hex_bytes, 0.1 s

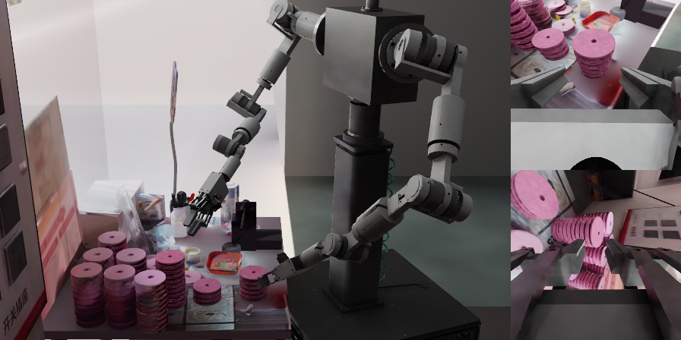R -204 812 1703, -44 45 -78, -23 -89 -39, 30. L 46 930 1576, -43 66 61, 81 0 58, 74. Camera 1020, 0 34 94, 100 0 0

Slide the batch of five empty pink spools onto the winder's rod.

8008008007F6805807933800800800800800800028
